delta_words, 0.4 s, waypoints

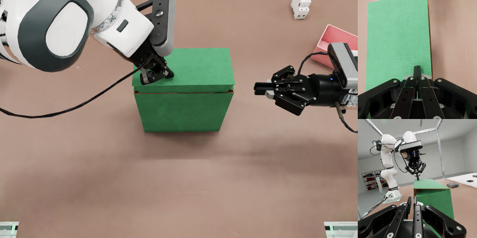R 190 573 322, -100 0 2, 2 21 98, 11. L -20 545 343, 47 88 0, -2 1 -100, 0. Camera 834, 1 92 40, 100 -1 0

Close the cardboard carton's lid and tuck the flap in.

R down 2 away 2 tipaway 0 open 1 L left 1 down 23 near 3 tipaway 0 close 1
